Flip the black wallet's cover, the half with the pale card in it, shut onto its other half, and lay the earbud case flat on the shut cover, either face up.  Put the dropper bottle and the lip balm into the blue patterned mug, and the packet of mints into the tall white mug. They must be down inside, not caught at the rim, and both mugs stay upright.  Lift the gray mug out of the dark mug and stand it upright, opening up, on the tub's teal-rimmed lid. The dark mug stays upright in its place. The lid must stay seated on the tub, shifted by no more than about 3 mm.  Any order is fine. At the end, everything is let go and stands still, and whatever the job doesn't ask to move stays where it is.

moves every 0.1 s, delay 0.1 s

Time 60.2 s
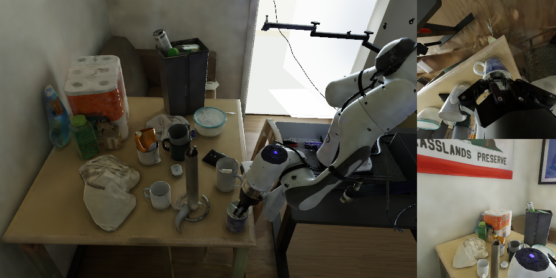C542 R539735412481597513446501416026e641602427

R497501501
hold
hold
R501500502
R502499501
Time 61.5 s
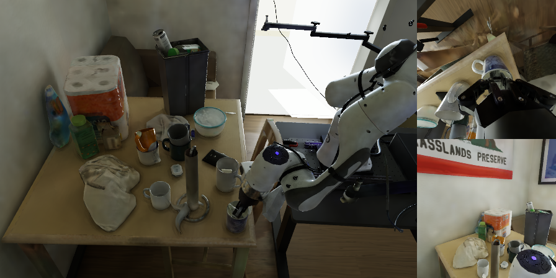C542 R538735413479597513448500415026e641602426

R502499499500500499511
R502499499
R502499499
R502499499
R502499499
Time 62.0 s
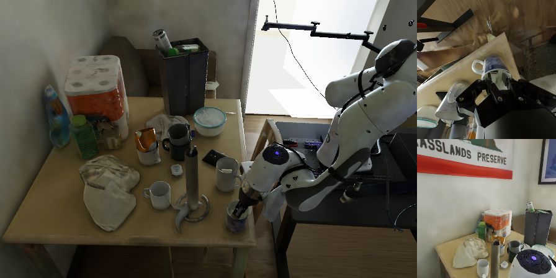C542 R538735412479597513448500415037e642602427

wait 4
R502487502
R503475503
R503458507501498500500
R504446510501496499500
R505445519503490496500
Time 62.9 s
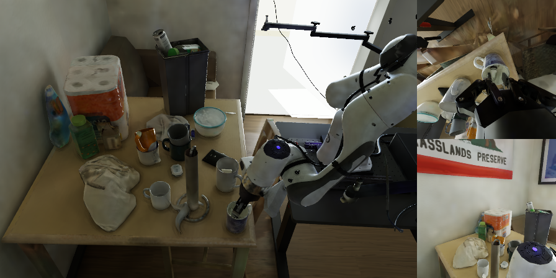C542 R537725413479597513451501413037e645597431

R506448527504485494500
R504458533505481492500
R503466536505478492500
R501475537505476492500
R501480537505475492500
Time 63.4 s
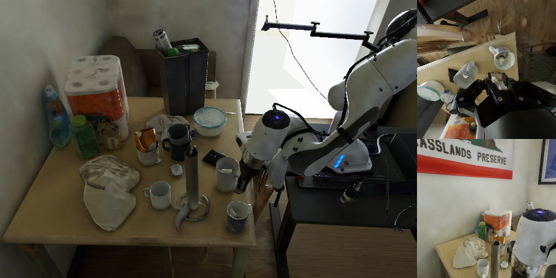C542 R538708425483597516472511405037e647587443

R500485537505475492500
R499487536505475492500
R497489536504475492500
R495490536504475492500
R494491536504475493500
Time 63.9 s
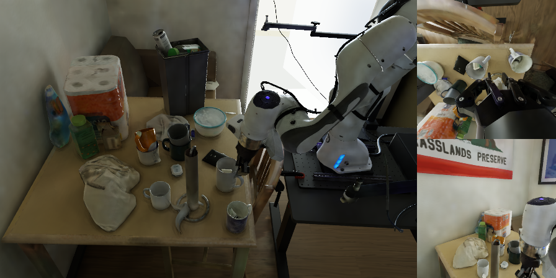C542 R538704441490598518504519402037e644580453

R493491536504475493500
R493490536504475493500
R493490535504476493500
R493491524503482496500
R492491520502484497500
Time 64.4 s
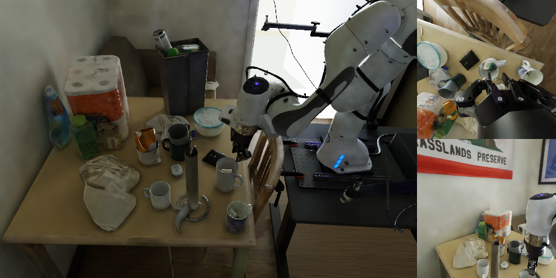C542 R537703455495598520535520408037e640577462

R492490518503485497500
R492490519503486498500
R491489517503488499500
R491490512503492500500
R491490510503493501500
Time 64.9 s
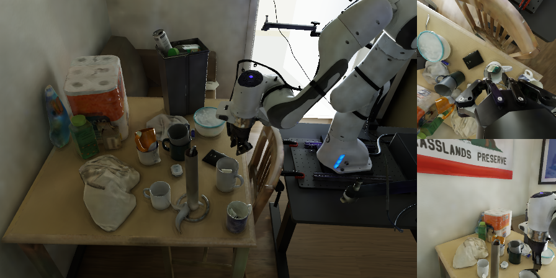C542 R537702461498598520550518415037e638575466

R491490509503493501500
R490489510503493501500
R490489511503493501500
R490489511503494501500
R490490509503495501500
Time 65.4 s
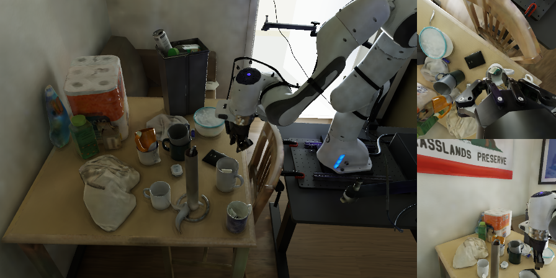C542 R537702465499598521557517420037e638575468

R490490506502496502500
R490490504502497503500
R490489503502498503500
R490490502502499503500
R490490502502499503500
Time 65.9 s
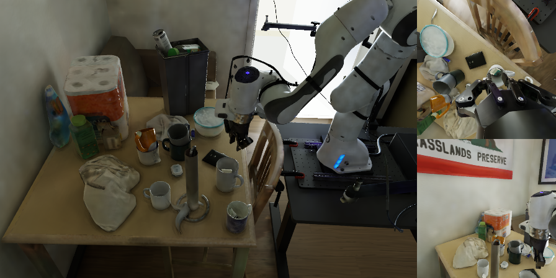C542 R537702466500598520559517421037e637575469

R490490502503500503500
R490490501502500503500
R492491501502500503500
R495494502502501502500
R498496502
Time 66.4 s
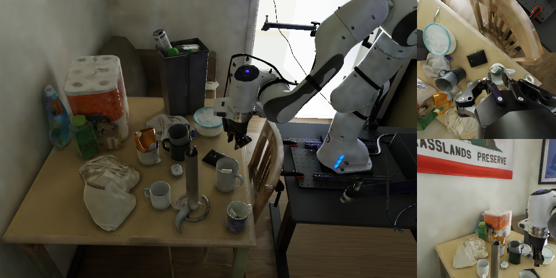C542 R534699466497598521560518422037e637575468

R500498501
R501500501
hold
R502501500
R502502499
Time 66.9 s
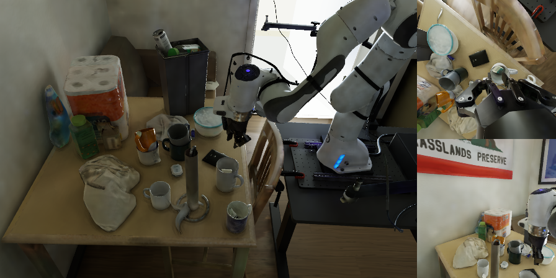C542 R534699467497597523559520422037e638575467

R501502499
R501502499
hold
hold
hold
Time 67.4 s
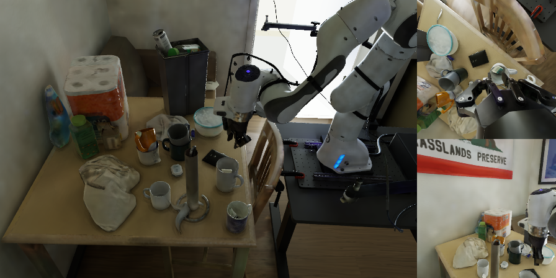C542 R534699466497597523559520422037e638575468

hold
R497498499499499500500e499499503
R489491495497497501500e496498510
R478480491494494502500e492496522
R464470488491490502500e484494535
R453465488488487501500e473494549
R445468494487486499500e460497558
R440478503488485497500e447502563
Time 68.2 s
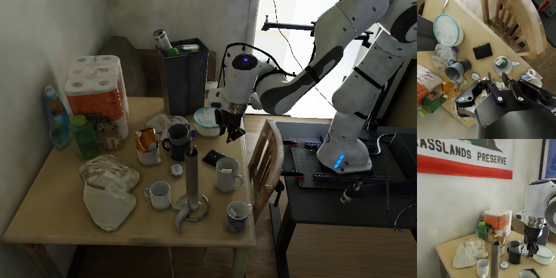C542 R520686465489598517566520427037e632574477

R438494514490485494500e435510562
R437514525493485492500e426519555
R439533534497485490500e420527545
R443547541501486489500e419534532
R449555544505487488500e422539520
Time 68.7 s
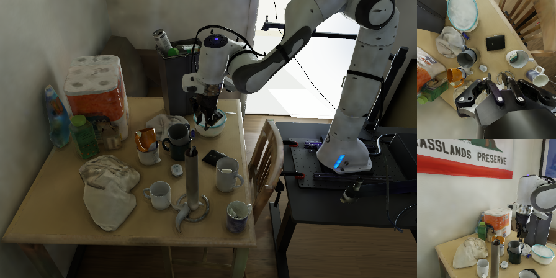C542 R502687477492599512576514437037e616578491

R455556544509488488500e430540508
R462551540511488489500e440538500
R470541533510490491500e452533495
R478528522507492494500e467525494
R485516512504494496500e480516495
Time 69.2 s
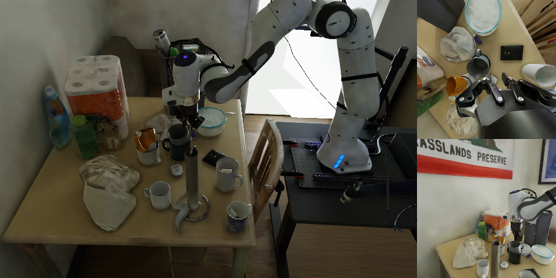C542 R490705492501597523583512446037e597588494

R491507505503495497500
R495503502502496498500
R497502501501497498500
R498503501500497498500
R499504502500497498500
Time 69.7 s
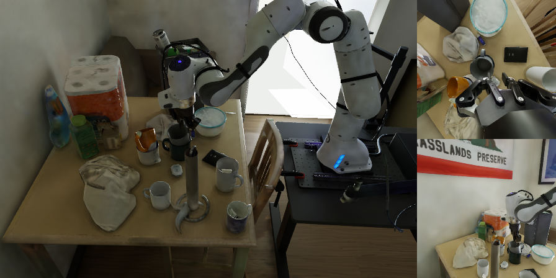C542 R488705493502597525585512448037e594591494

R499505501500498498500
R499504499
R499503498
R499501498
hold
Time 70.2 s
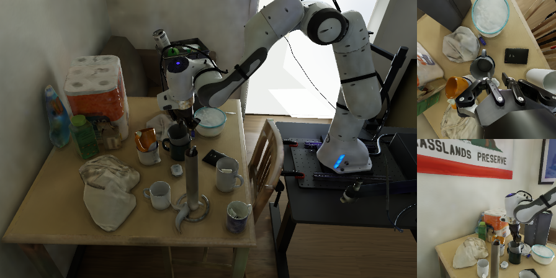C542 R488707494503596526586511450037e593591493

hold
hold
R502500499
R502500499
hold
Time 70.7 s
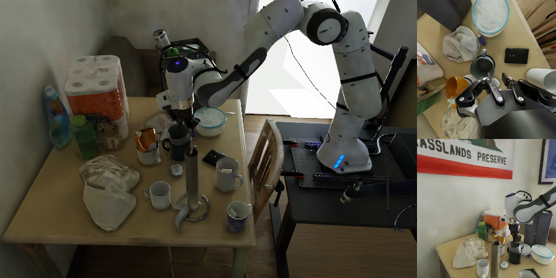C542 R487706494503597526586511450037e593592493

hold
hold
hold
R501510503500500500494
R501519506501500499494
R501520506501500499495
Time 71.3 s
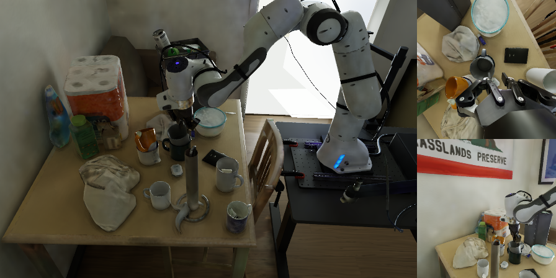C542 R488708494504597526586510449031e592592493

R500523506
R498522506
R496520506
R494518505501498503500
R494515504501498503500
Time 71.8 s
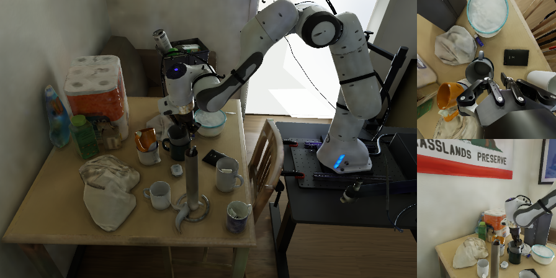C542 R490715496507597525585507448031e590594494

R494513504501498503500
R494512504502498503500
R494512505502498503500
R494512505502498503500
R494511504502498504500
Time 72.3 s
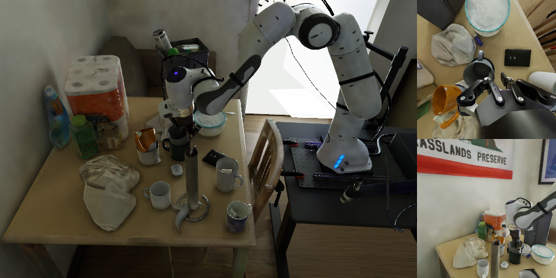C542 R490718497508597525585506448031e588596494

R494508504502498504500
R494506503502498504500
R495504502502499504500
R495503502501499503500
R495503502501499503500
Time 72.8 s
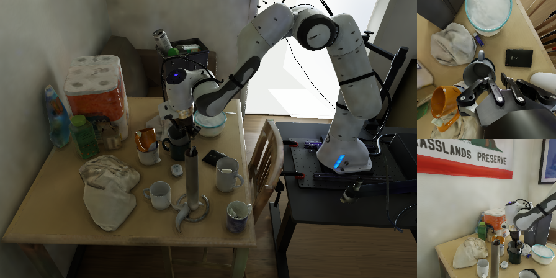C542 R489719497507597525586507449031e588596494

R496503502501499503500
R498503501
R500502501
hold
hold
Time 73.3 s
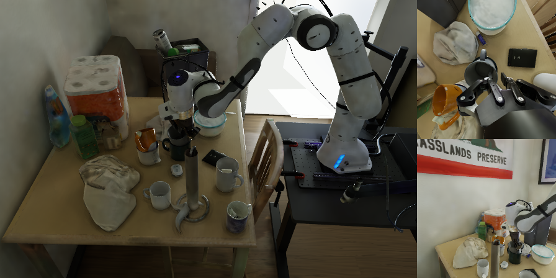C542 R488721498504596526586510450031e588597495

hold
hold
hold
hold
hold
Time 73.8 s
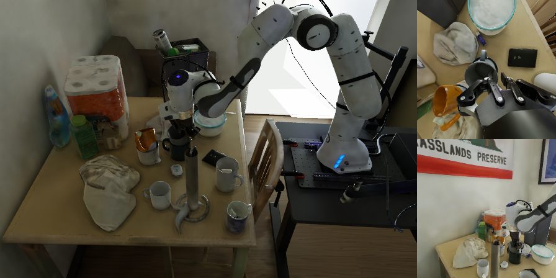C542 R488721498504596526586510450031e588597495

hold
hold
R500499499500500500470
R500499499500500500470
R501499499500500500472
R501499499500500500483
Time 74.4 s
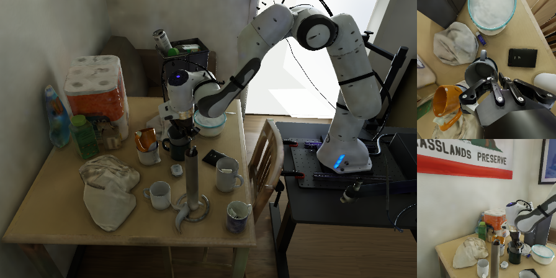C542 R488721498504596526586510450008e588597495

R501499500500500500493
R501499500500500500495
R501499500500500500495
R501499500500500500495
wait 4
R499490499
R498481497
R497472495
R497466494
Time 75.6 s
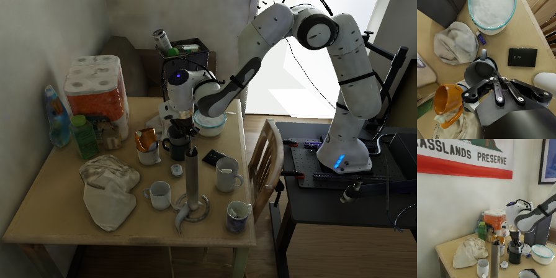C542 R487718497503597526586511450006e589595495

R497459492500502499495
R497455492500504499495
R501457499498512501495
R505461507497518503495
R514473520496523504495
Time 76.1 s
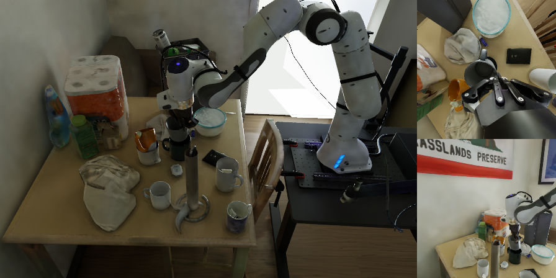C542 R487705496501596526582514444006e594591494

R522485530495525504495
R528494537495526504495
R529498538495527505495
R520498525496519505495
R519497523495519505495
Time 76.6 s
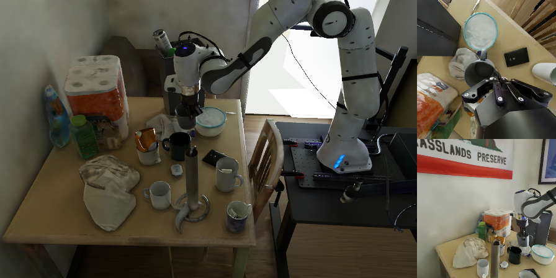C542 R495702511504597523560516421006e600586497

R520496524495520506495
R514495517496516505495
R516495523496518505495
R518495526495521506495
R513495519496516505495
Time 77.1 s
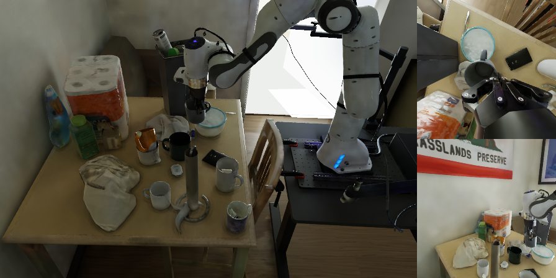C542 R502703520504598519540516410006e605583499

R515495524496518505495
R515495524496519505495
R512495519496516505495
R511496519496515505495
R509497517496515505495
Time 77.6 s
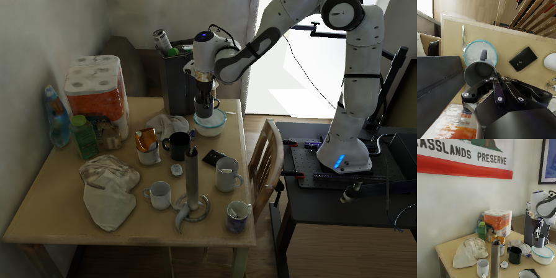C542 R509704530503599516519515403006e609581501

R508498515496514504495
R506497513496512504495
R502496508497509503495
R499498505497507503495
R497500502498506503495
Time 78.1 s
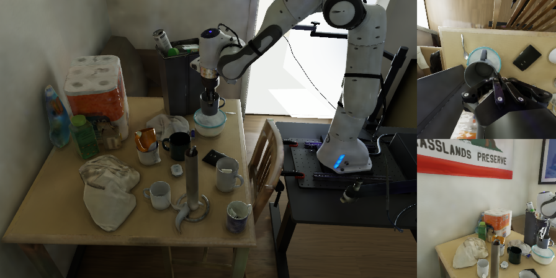C542 R513705536503599513506513401006e611580502

R496503501498506503495
R496504501498505503495
R495505502497505503495
R495505503497505502495
R494503503498504502495
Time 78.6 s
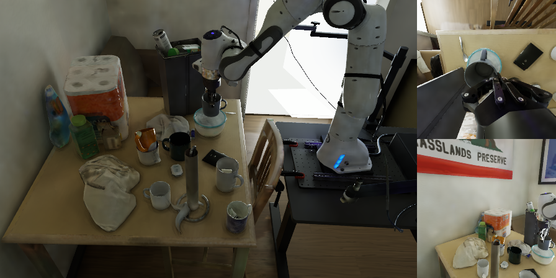C542 R514707536502599512500512401006e611580502

R492501502498503502495
R490500501498502502495
R490500500498501502495
R490500500
R490500501
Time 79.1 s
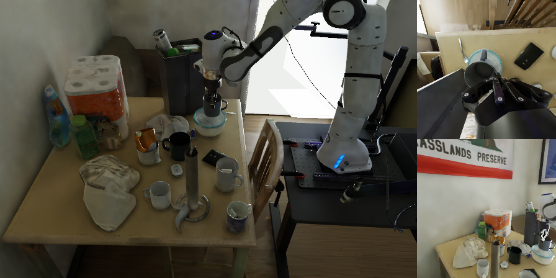C542 R515707537502599512498512401006e611580502

R492500501
R493500501
R493500501
R494500500
R496500499
